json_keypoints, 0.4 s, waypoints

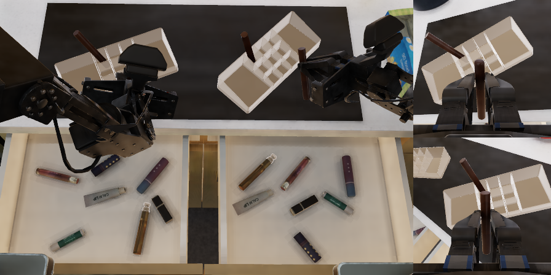R 428 -193 114, 62 61 -50, 61 -77 -19, 12. L 396 126 106, 81 17 -56, 0 -96 -29, 13. Camera -13 -8 810, 39 -1 -92, 1 -100 2
{"right": {"points": [354.2, -265.9, 173.9, 418.5, -180.5, 117.2, 437.8, -205.1, 111.0]}, "left": {"points": [299.0, 105.5, 173.6, 396.3, 110.4, 101.6, 396.3, 141.7, 111.3]}}

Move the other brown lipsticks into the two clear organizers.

{"right": {"points": [447.6, -255.2, 145.6, 523.0, -162.3, 132.1, 537.0, -176.2, 128.7]}, "left": {"points": [387.2, 81.2, 160.0, 498.6, 118.2, 133.3, 491.8, 136.5, 137.7]}}
